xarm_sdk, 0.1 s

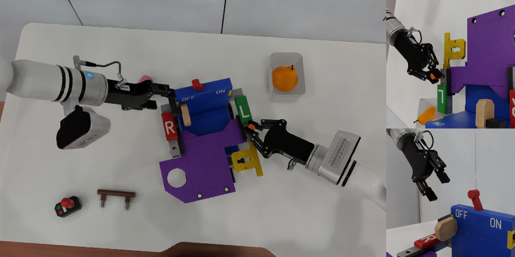R 402 -105 152, 50 84 -24, 86 -51 -1, 13. L 433 92 236, 17 -69 -71, -16 69 -71, 53. Camera 160 18 920, 30 1 -95, 2 -100 0
right.set_servo_cartesian([402.1, -105.0, 152.1, -178.4, -76.2, 57.7])
right.set_gripper_position(185)
left.set_servo_cartesian([433.3, 92.1, 236.3, -134.9, 0.7, -166.5])
left.set_gripper_position(734)

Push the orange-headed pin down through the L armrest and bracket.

right.set_servo_cartesian([402.2, -104.0, 148.3, -177.8, -76.2, 57.0])
right.set_gripper_position(0)
left.set_servo_cartesian([433.5, 92.1, 236.4, -135.0, 0.7, -166.5])
left.set_gripper_position(736)
